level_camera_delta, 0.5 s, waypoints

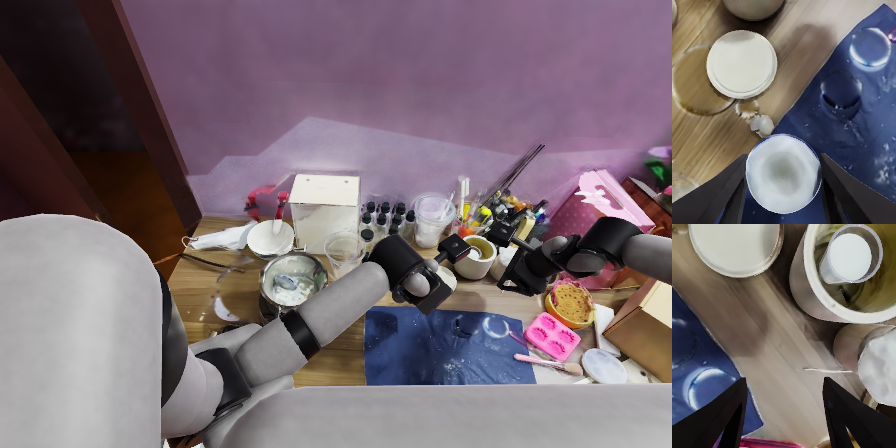R 367 598 421, -22 93 30, 63 -10 77, 47. L 186 577 372, 45 84 30, 53 2 -85, 45. Base. Camera 685, 0 71 70, 100 1 0

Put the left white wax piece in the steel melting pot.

R539532392468466450500 L328431513494505507455 B500500500
